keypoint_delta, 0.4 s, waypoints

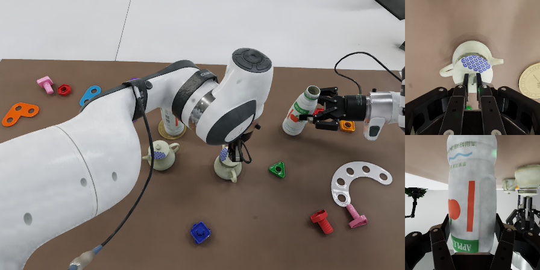R 301 632 466, -93 30 22, -23 1 -97, 65. L 85 653 329, 0 100 -1, -3 1 100, 13. Camera 762, 0 86 51, 100 0 0

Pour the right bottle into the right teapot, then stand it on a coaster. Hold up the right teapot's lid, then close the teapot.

R384442457497522453526538533 L424461483501500488500500514
